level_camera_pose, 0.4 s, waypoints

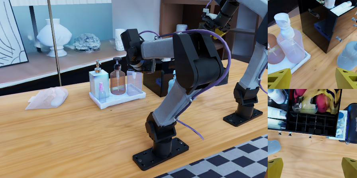R 380 199 1084, -28 87 41, 84 2 54, 74. L 41 292 892, 22 46 86, 97 -1 -25, 54. Camera 503, 0 41 91, 100 0 0
R595550521472587541584502554074 L510573473522546586597499475054

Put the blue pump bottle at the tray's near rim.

L542587474559539571578496437053
